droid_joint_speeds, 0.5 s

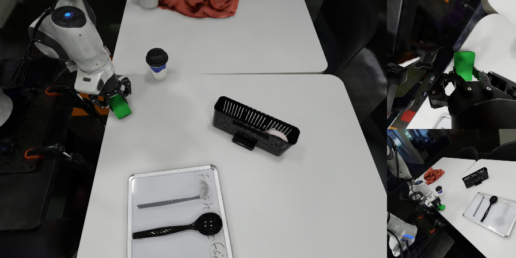R joints 14 40 13 -150 50 192 33, 328 99 24, -1 -2 -100, 86 50 -2, 52. Camera 584 -340 666, 2 45 -89, 100 -6 -1

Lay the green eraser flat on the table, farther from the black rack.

[0.00, 0.00, 0.01, 0.01, 0.04, 0.00, -0.03, 0.80]
